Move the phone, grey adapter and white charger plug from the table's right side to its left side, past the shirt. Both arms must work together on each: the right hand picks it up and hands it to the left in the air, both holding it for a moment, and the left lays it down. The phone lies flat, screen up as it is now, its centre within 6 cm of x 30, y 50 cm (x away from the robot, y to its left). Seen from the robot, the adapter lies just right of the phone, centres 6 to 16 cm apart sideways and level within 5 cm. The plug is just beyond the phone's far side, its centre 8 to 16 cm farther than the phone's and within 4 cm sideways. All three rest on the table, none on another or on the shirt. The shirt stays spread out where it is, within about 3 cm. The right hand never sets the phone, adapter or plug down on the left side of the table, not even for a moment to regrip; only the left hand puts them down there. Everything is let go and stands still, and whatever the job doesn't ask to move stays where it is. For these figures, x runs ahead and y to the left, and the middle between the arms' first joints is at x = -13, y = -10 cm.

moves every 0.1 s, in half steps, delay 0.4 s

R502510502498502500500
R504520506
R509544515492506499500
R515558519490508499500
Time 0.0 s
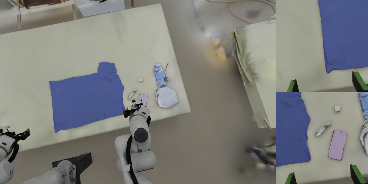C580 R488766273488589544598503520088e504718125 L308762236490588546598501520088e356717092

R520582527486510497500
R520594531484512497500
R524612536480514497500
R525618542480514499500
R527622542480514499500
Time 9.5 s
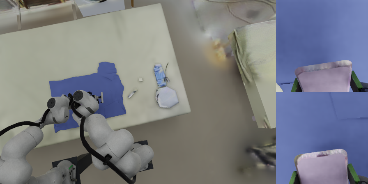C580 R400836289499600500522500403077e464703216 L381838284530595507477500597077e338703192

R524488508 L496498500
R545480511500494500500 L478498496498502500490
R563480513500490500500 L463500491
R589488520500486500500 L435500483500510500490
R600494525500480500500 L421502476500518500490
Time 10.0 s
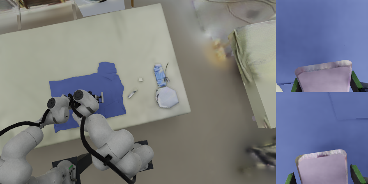C580 R401835289499600500522500402088e466702215 L381838284530595508477499597077e338703192

R614504530500474502500 L398502471500528500490
R620510533500470502500 L386502470500536500490
R626516533502470500460 L376504465500540500490
R622514533502470500460 L376504465500546502490
R622516533500468500461 L374504465500548502490
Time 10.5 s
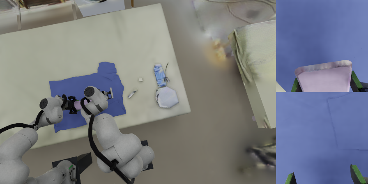C580 R422831295500600500536500407088e474699212 L366839281531595504488500599077e334701189

R624520535500470502471 L374504467500546502490
R614528534500474502480 L372508467500546500490
R604534529502476500489 L374510467500548500490
R581532524502482500500 L374510467498548502490
R565526521500488500500 L374510467498546502490
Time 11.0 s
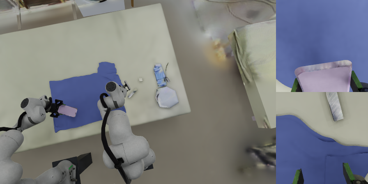C580 R456835303500600499561500421063e481698214 L333840272529595492529499596077e326701186

R537518515500492500500 L376512467500546502490
R521512512 L372514467500546500490
R506506502 L374516465500546502490
L374518467498548502490
L376524467500544502490
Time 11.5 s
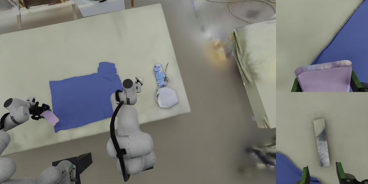C580 R479842310500600499574500433047e485700220 L299842263522596481568499573077e316704187

L376526467500540502490
L386530470500532500490
L400530475498526500490
L427526485498518502490
L445520486500510502490
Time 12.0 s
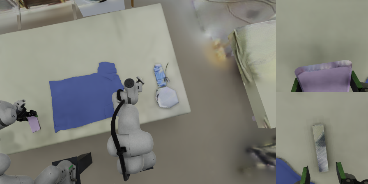C580 R481843310499600500574500433047e485701222 L266847254512596475592499538077e306710188

L470512492
L482506495
L494502500
hold
hold
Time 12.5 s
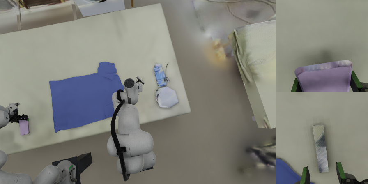C580 R481843310499600500574500433047e485701222 L246854249507596473598499521077e297716190

L498500496
hold
hold
hold
R506510506 L500508498
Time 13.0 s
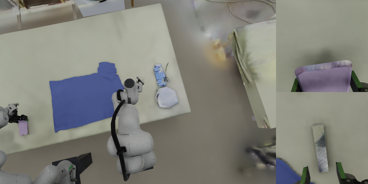C580 R481843310499600500574500433047e485701222 L244854249507596473598499521077e296717190

R509520511 L500516498
R518542523 L500530498500498502490
R524554530500502502500 L498538498
R522556528 L500530498
R515550521 L500518500
R499532510500500500461 L498504502500500500514
R496522504500500500461 L498502502500500500510
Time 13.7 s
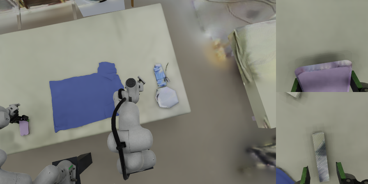C580 R484849313499600500574500433047e485704227 L244858248506596473598500522077e295718191

R498508500500500500463 L500498500500500500510
R498500500500500500472 L502494500
R498498500500500500481 L502470500
R498498500500500500486 L502448500
R498494500500500500486 L504440498
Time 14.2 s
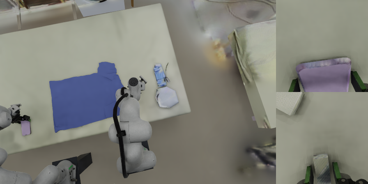C580 R486860317499600500574500433036e484710236 L244862248506596473598500522084e294720192

R498492500500500500486 L504450496
R498468500 L504478498
R498448498 L504492500
R500436496 L504502500
R500444494
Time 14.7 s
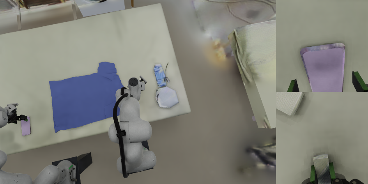C580 R486859317499600500574501433022e485710235 L244851248505596473598501522087e298716189

R502474496
R500492496
R502502498
R500500500
hold
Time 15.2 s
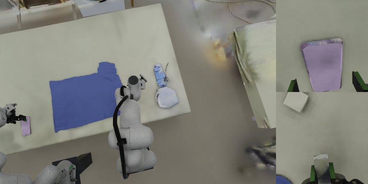C580 R486847317499600500574501433022e486705229 L244849248506596473598500522087e299714188

hold
hold
hold
hold
hold
hold
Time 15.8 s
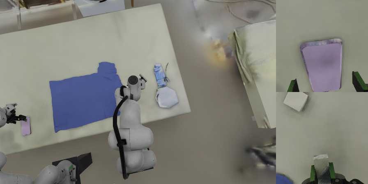C580 R486847317499600500574501433022e486704228 L244849248506596473598500522087e299714188

hold
R494496498500502500490 L508492503500496500500
R488492495 L516486503500492500500
R475484490500506500490 L536470507498486500500
R467478488500510500490 L549460510498480498500
R451474482500510500490 L571450517498472498460
R443472480500512500490 L583446520498466498460
R430472475500514500490 L601442523496462498462
R424472473500516500490 L612442526496458498473
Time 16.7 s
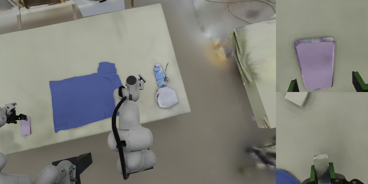C580 R482845316499600500571501430022e485703226 L249846250509596474595499530087e302712187

R420476472500518500490 L618450528498458498483
R422478472500518500490 L620456529498458498493
R422482472500516500490 L622464529498456498500
R420484472500516500490 L622468531498456498500
R418488472500516500490 L624476531498458498500
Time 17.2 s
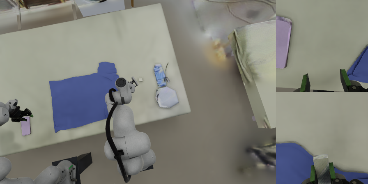C580 R465838310499600500561501421022e482700219 L274831257520595477579498561050e313704184

R418488474500516500490 L624480531498458498500
R417490476500518498490 L624484531498456498500
R418492474500518498490 L624484531498456498500
R418496474500516500490 L626488531498456498500
R417498476500516500490 L626492533500458498500
